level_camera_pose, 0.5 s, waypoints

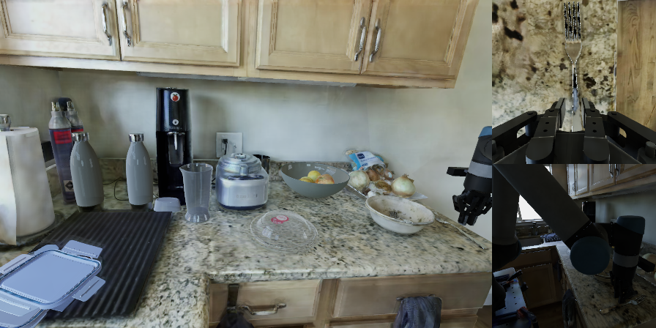R 747 373 707, -1 100 -1, 100 1 5, 22. Camera 431, 1 29 96, 100 -5 0
R687593427499600499600501505022

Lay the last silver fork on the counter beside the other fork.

R650576431491597476595501469021
